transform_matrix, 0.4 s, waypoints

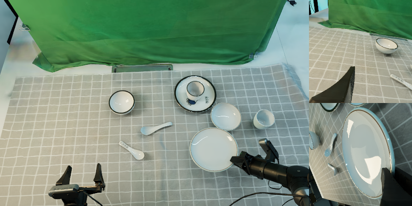R 225 -237 91, 40 57 -71, -39 -60 -70, 8. L 181 296 151, 97 1 -24, 5 -99 13, 99. Camera 30 37 971, 44 2 -90, 1 -100 -2
right matrix: 0.828 -0.393 0.400 0.225 -0.560 -0.598 0.574 -0.237 0.014 -0.699 -0.715 0.091; gripper: 0.008
left matrix: 0.240 0.048 0.970 0.181 0.141 -0.990 0.014 0.296 0.961 0.133 -0.244 0.151; gripper: 0.099

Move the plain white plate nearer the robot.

right matrix: 0.776 -0.452 0.440 0.201 -0.631 -0.555 0.542 -0.264 -0.001 -0.698 -0.716 0.057; gripper: 0.000
left matrix: 0.239 0.048 0.970 0.181 0.141 -0.990 0.014 0.296 0.961 0.134 -0.244 0.152
